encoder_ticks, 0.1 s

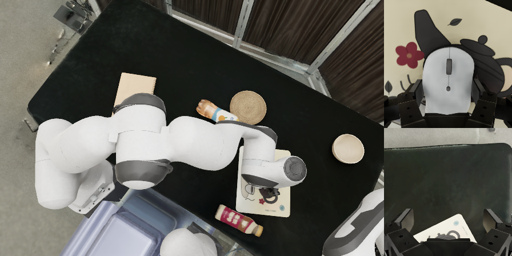R joints -11 -12 -30 -129 -7 118 7, 356 -585 293, -1 0 -100, -100 -1 1, 85. L joints -46 42 -11 -97 12 138 -69, 371 -308 25, 0 1 -100, -64 -77 -1, 57. Camera 120 -135 1124, 23 16 -96, 58 -82 0
1918,1916,1704,584,1969,3391,2123,85,1519,2529,1921,939,2185,3620,1261,57

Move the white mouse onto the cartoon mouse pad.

1918,1911,1704,582,1968,3392,2124,85,1522,2531,1918,939,2182,3627,1264,17
